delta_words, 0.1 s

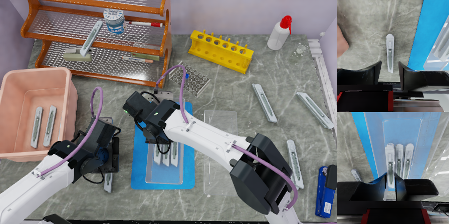R -53 794 279, -4 94 34, 100 6 -5, 22. L -213 804 196, 1 94 34, 100 0 0, 53. Camera 845, -3 91 42, 100 3 0

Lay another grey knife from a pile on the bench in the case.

R left 1 up 2 away 1 tipaway 0 close 22 L left 1 near 1 tipaway 0 open 1
